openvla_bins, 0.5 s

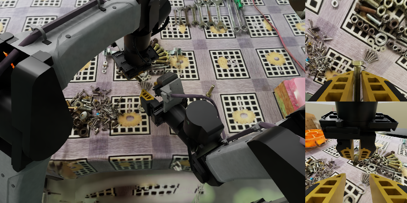R -4 -31 516, -58 -65 48, 81 -51 30, 33. L -53 -81 556, -13 36 92, 82 -48 31, 10. Camera 546, 3 -47 -88

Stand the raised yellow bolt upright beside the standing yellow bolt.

127 128 129 128 128 128 93 128 128 128 128 128 128 7
